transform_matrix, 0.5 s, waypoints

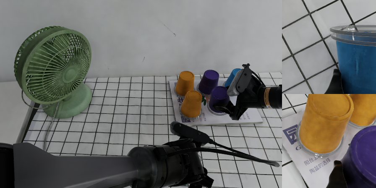R 437 -202 83, 54 55 -63, 81 -54 22, 59. L 222 -50 58, 32 -15 -94, -49 -87 -3, 60. Camera 13 37 584, 67 2 -74, 0 -100 -3
right matrix: 0.223 0.811 0.541 0.437 0.631 -0.543 0.554 -0.202 0.743 0.218 -0.633 0.083; gripper: 0.059
left matrix: 0.811 -0.492 0.316 0.222 -0.470 -0.870 -0.149 -0.050 0.348 -0.027 -0.937 0.058; gripper: 0.060

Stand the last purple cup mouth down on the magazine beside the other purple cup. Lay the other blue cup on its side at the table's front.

right matrix: 0.352 0.770 0.533 0.450 0.428 -0.639 0.640 -0.203 0.833 0.003 -0.554 0.071; gripper: 0.042
left matrix: 0.825 -0.477 0.302 0.198 -0.449 -0.879 -0.160 -0.070 0.342 -0.003 -0.940 0.050; gripper: 0.042
